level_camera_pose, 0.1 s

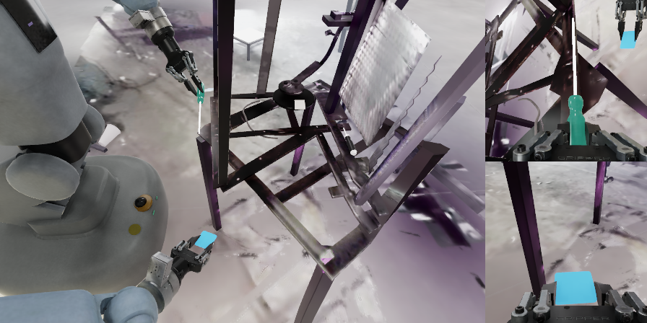R -111 710 325, 35 55 76, 91 2 -42, 45. L -129 412 651, 53 70 -48, -82 58 -5, 18. Camera 1026, 0 74 67, 100 0 0
R472677331535555576591502458045 L468603413553570452418558495018

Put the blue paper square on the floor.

R470681332535557575590503456034 L470603409552571453417556494000
